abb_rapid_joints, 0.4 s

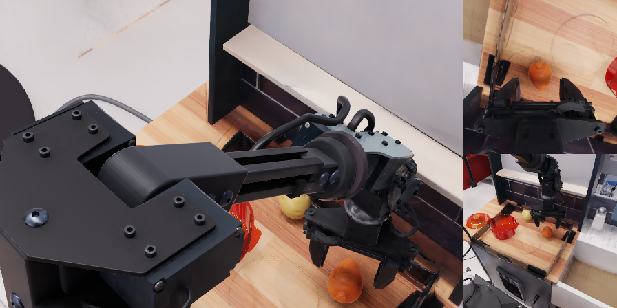R joints 1 9 26 3 52 -24, 299 9 57, 2 0 -100, -40 92 -1, 48. Camera 12 -132 597, 43 45 -79, 73 -69 0
MoveAbsJ [0.9,9.3,25.9,3.4,51.7,-23.8], vmax, fine, tool0;
g_MoveTo 48.3;

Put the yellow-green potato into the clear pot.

MoveAbsJ [12.8,4.9,23.5,-0.4,51.4,-8.3], vmax, fine, tool0;
g_MoveTo 48.6;
